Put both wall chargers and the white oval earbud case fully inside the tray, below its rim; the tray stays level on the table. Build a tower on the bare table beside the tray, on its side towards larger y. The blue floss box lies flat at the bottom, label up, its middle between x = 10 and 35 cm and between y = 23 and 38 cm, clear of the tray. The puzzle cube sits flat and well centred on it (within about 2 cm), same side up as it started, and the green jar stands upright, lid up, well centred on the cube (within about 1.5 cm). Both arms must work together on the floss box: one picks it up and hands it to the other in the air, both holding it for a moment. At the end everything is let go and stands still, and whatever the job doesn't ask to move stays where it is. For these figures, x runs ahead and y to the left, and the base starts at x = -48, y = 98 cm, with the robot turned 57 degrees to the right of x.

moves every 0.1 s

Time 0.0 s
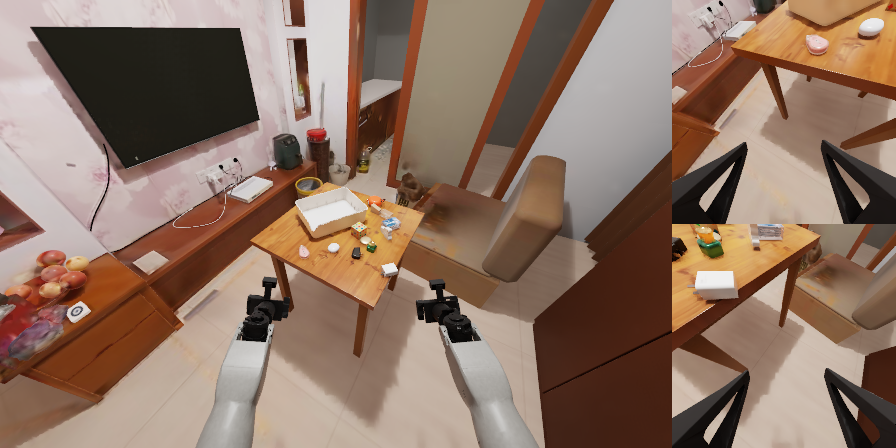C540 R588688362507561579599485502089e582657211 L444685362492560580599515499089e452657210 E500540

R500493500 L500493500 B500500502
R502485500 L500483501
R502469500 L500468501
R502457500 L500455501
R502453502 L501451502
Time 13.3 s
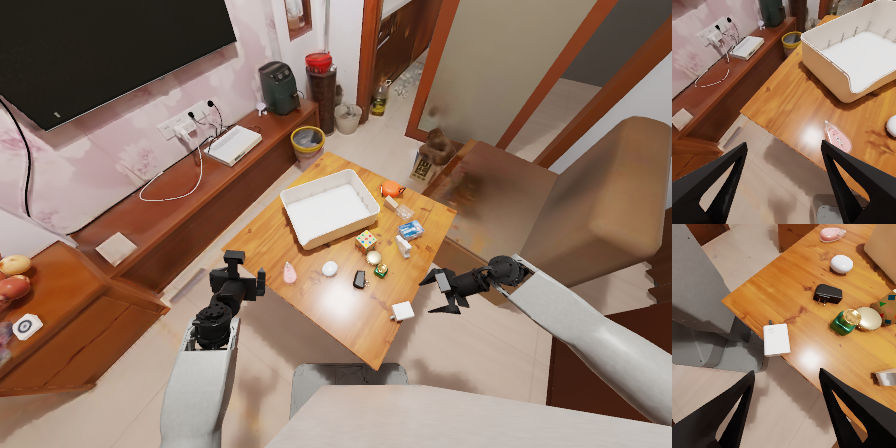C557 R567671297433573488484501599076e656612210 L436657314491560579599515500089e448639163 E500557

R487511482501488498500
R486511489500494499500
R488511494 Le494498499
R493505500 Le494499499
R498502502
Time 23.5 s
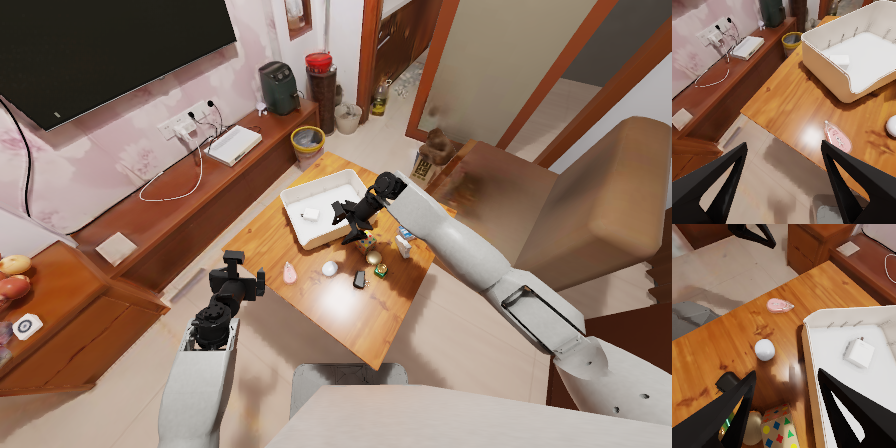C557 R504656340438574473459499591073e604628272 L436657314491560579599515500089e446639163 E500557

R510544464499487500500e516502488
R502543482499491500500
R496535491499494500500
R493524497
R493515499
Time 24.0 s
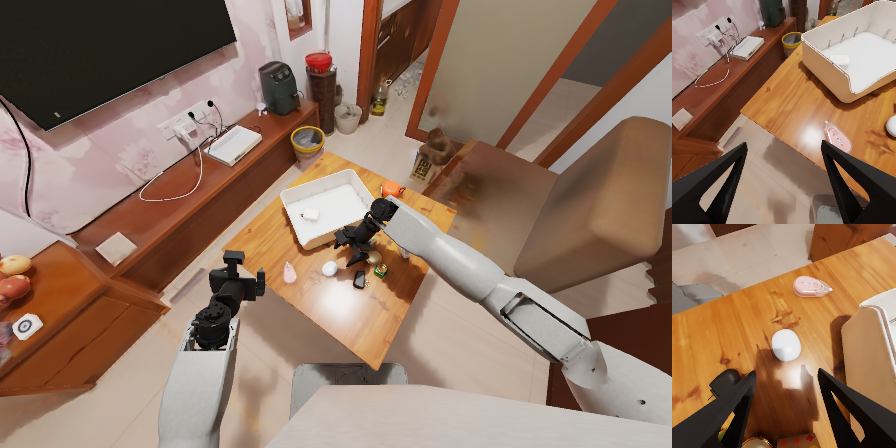C557 R505675331443574465448501586073e606630268 L436657314491560579599515500089e446639163 E500557

R496506498
R498502499
hold
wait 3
R495502496
R491505492
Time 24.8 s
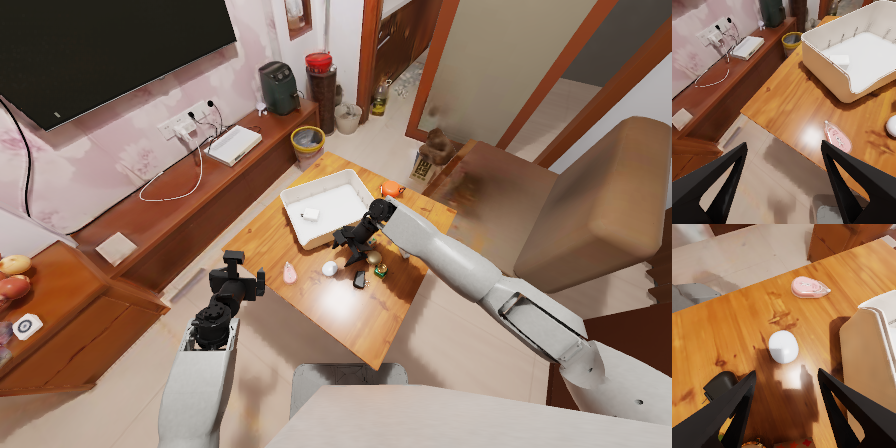C557 R504676332442574465449500586073e605631268 L436657314491560579599515500089e446639163 E500557

R484513487
R479519484
R480519485
R484516489
R490511494
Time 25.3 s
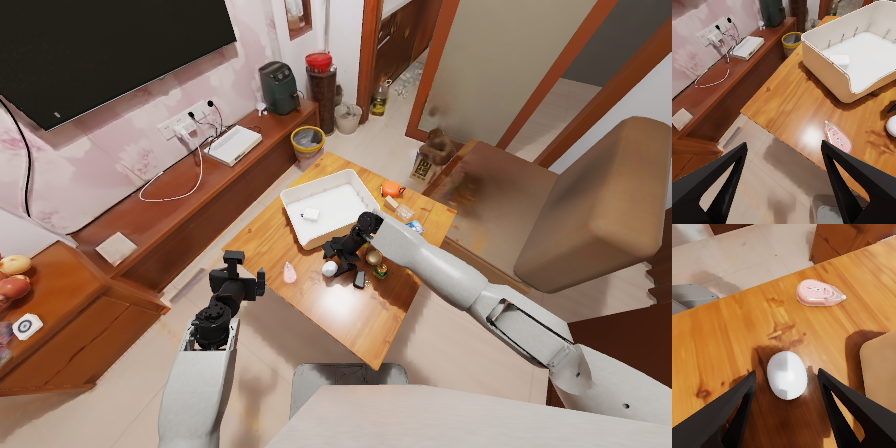C557 R496683325443574465448500585073e601634266 L436657314491560579599515500089e446639163 E500557

R493509496
R496506497
R497504498
R498502498500501501494
R499502499500501500494
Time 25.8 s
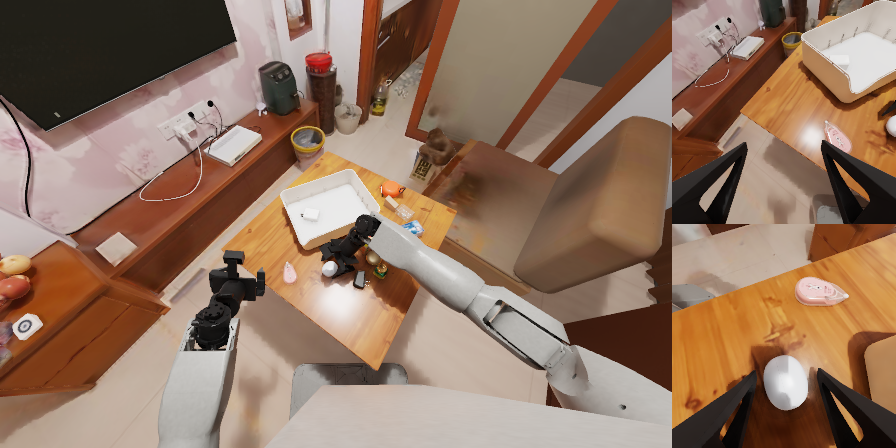C557 R494686325442574465449500586070e599634265 L436657314491560579599515500089e446639163 E500557

R499501498500500500488
R500500499500500500488
R500500500500500500488
R500500500500500500488
R500500500500500500488
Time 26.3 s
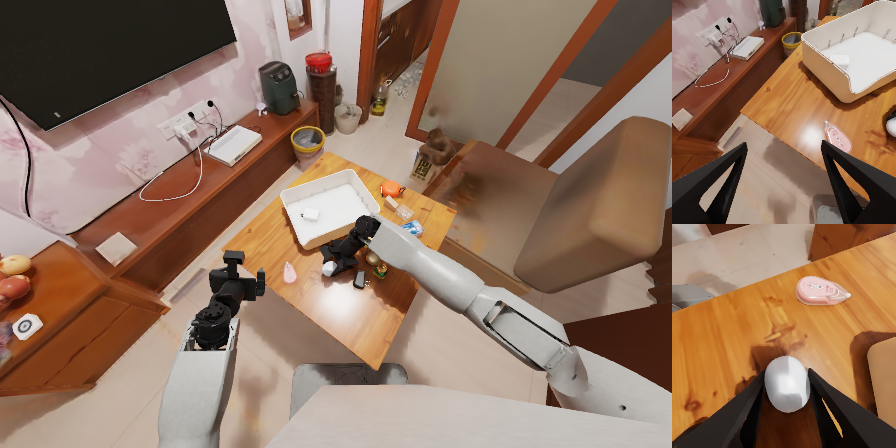C557 R494686325442574465449500586050e599635265 L436657314491560579599515500089e446639163 E500557

R500500500500500500488
R500500500500500500494
R500500500500500500494
R500495500500500500494
R500491500500500500504
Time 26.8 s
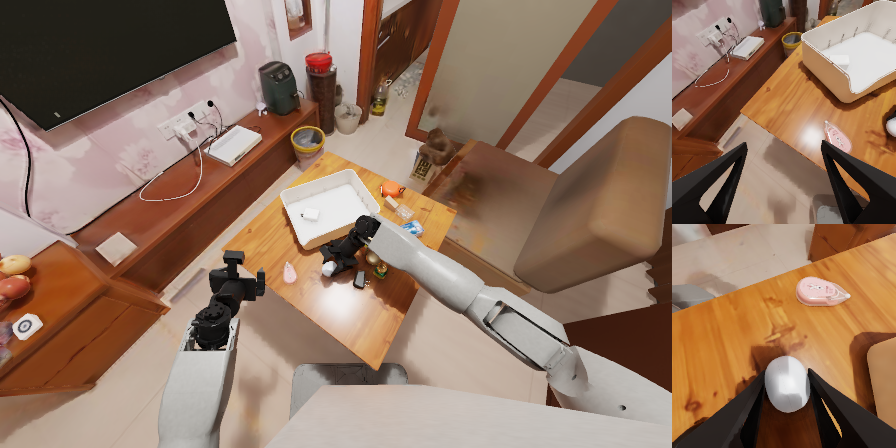C557 R494685324442574465449500586049e600634265 L436657314491560579599515500089e446639163 E500557

R500481499
R500474499
R501471500
R502471503
R503479503
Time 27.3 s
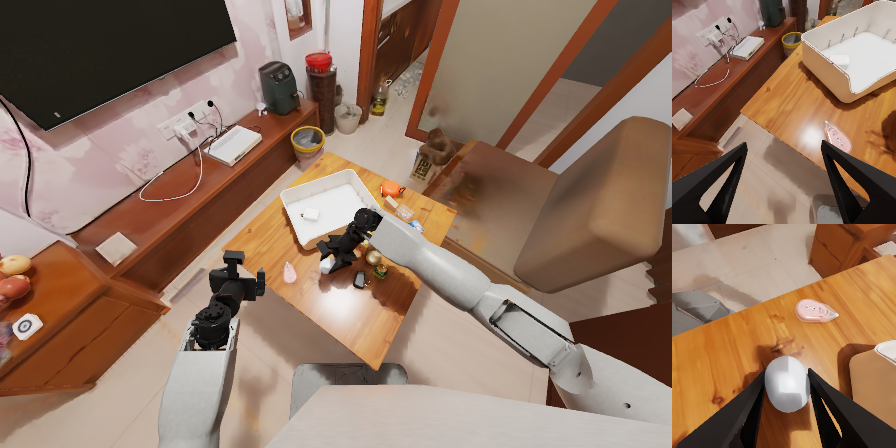C557 R493674323442574465448500585049e601633266 L436657314491560579599515500089e446639163 E500557

R502486501
R501493500
R501497500
hold
hold
R501493504499501500500
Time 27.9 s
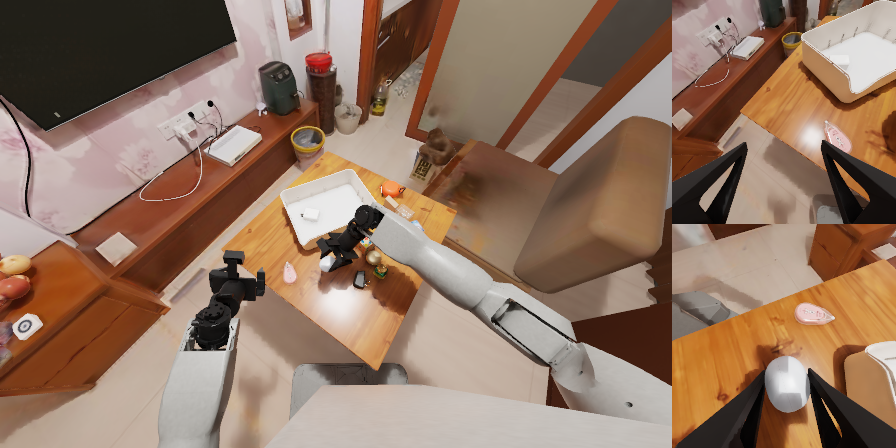C557 R493672323442574465448500586049e602632267 L436657314491560579599515500089e446639163 E500557

R501487508499502500500
R500476518500506500500
R499467525501509501500
R498466539501512501500
R497469550500515500500
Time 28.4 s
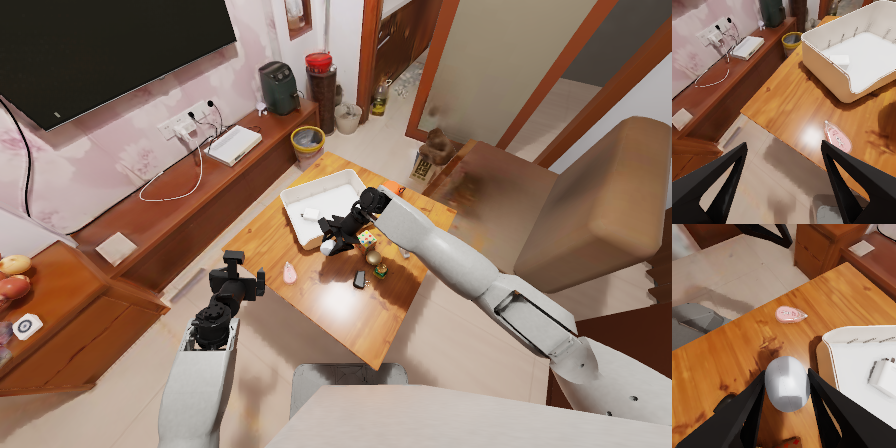C557 R494660336438574473462501592049e601630271 L436657314491560579599515500089e446639163 E500557

R497480560500518500500
R494487561501519501500
R494496561500519501500
R495499559499519500500
R495503560499520500500
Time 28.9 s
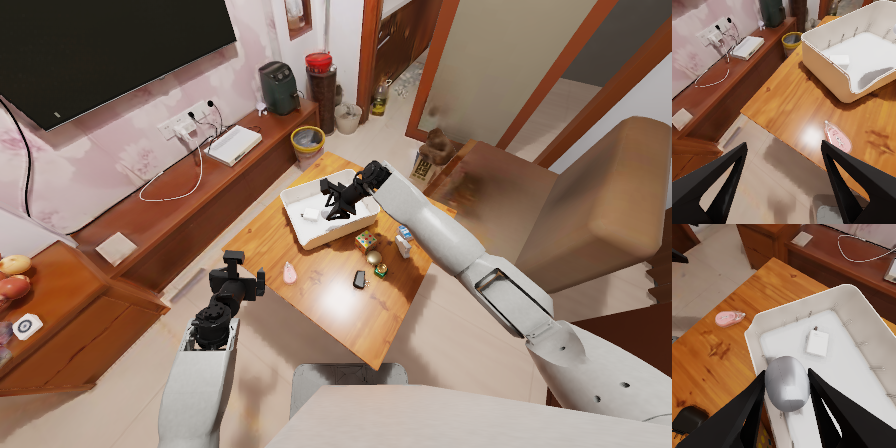C557 R493657367433574496495501600049e590626280 L436657314491560579599515500089e446639163 E500557

R494503560500520500500
R494515556500518500500
R494529548499517500500
R495544530499515500500
R494552513499512501500
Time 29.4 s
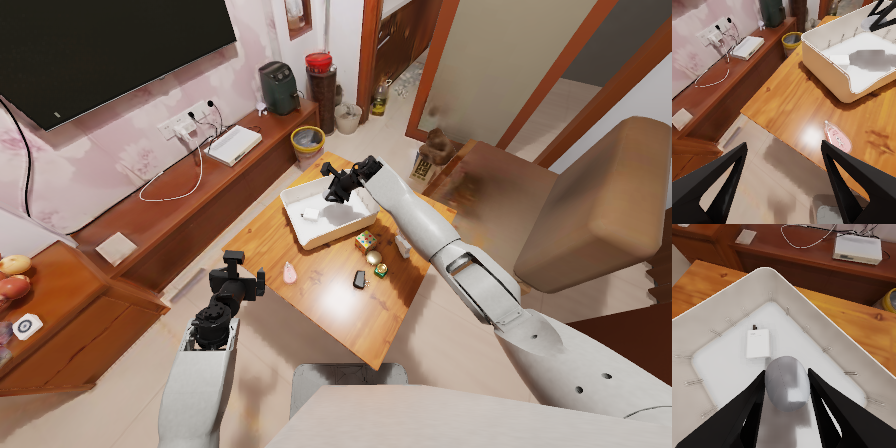C557 R493667392435574519527499596049e576624284 L436657314491560579599515500089e446639163 E500557

R495549500499507501500
R496542495498504500500
R497526496
R497514500
R497505502
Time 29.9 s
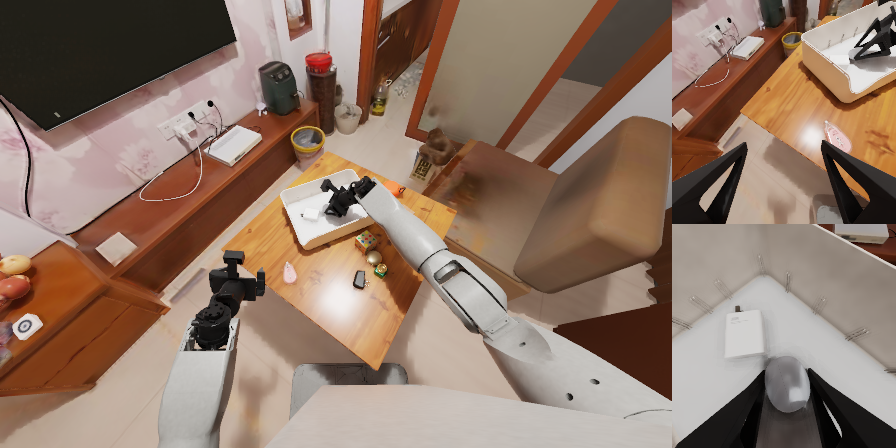C557 R492684390437575521532501595049e571627281 L436657314491560579599515500089e446639163 E500557

R498503501
R498501501501500500523
R499500501501500500523
R498500500500500501516
hold
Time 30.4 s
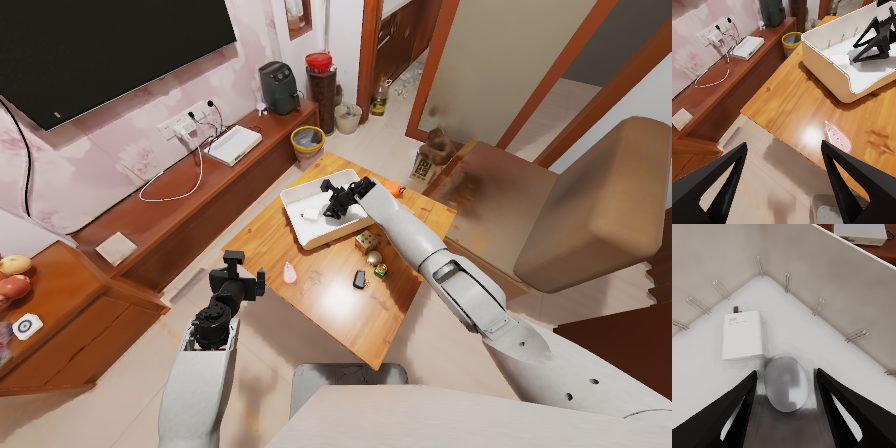C557 R492684391436574521532501595071e570627281 L436657314491560579599515500089e446639163 E500557

hold
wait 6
R502493500
R503486499
R507472497500497498500
R512462496500494497500
